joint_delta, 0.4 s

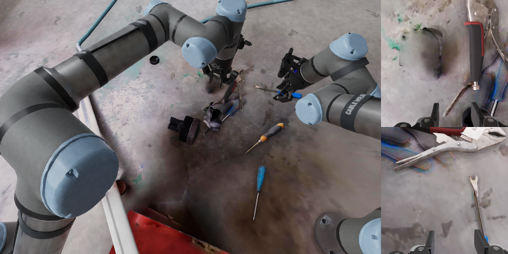R joints -64 -101 -122 -33 96 -40, 519 -363 76, 17 19 -97, 91 -41 8, 51. L joints -129 -138 -51 -81 90 -9, 540 -109 119, 0 0 -100, -51 -86 0, 42. Camera 76 0 768, 39 -1 -92, -1 -100 1

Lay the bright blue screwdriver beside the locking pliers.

R430431624303442327506 L590698247552498499499
